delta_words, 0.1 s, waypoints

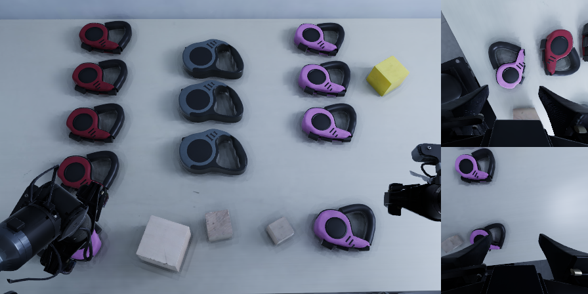R 377 721 207, 1 97 25, 100 1 -9, 98. L -249 756 156, -15 99 7, 36 -1 93, 99. Camera 851, 2 92 40, 100 -2 0

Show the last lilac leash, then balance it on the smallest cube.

R away 1 tipaway 0 open 1 L left 4 down 1 near 7 tipnear 1 tipleft 1 open 1
